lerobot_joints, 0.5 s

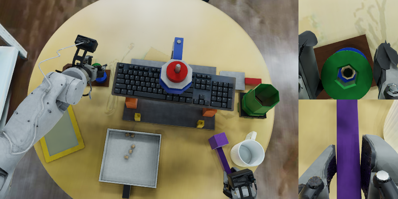R joints -116 -14 59 -123 -38 24 -8, 284 -245 59, 75 34 -57, 41 -91 0, 22. L joints 49 -53 -46 -75 39 13 -38, 597 281 93, 69 -11 -71, -16 -99 0, 47. Camera 221 22 918, 31 5 -95, 16 -99 0
{"right_j1.pos": -115.9, "right_j2.pos": -14.3, "right_j3.pos": 59.0, "right_j4.pos": -122.6, "right_j5.pos": -38.2, "right_j6.pos": 24.5, "right_j7.pos": -8.1, "right_grip.pos": 18, "left_j1.pos": 48.5, "left_j2.pos": -53.4, "left_j3.pos": -46.2, "left_j4.pos": -75.4, "left_j5.pos": 38.6, "left_j6.pos": 12.5, "left_j7.pos": -37.6, "left_grip.pos": 39}

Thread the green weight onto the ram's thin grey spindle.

{"right_j1.pos": -115.9, "right_j2.pos": -14.3, "right_j3.pos": 59.0, "right_j4.pos": -122.6, "right_j5.pos": -38.2, "right_j6.pos": 24.5, "right_j7.pos": -8.1, "right_grip.pos": 0, "left_j1.pos": 43.5, "left_j2.pos": -53.0, "left_j3.pos": -45.3, "left_j4.pos": -88.9, "left_j5.pos": 39.4, "left_j6.pos": 19.6, "left_j7.pos": -49.8, "left_grip.pos": 1}
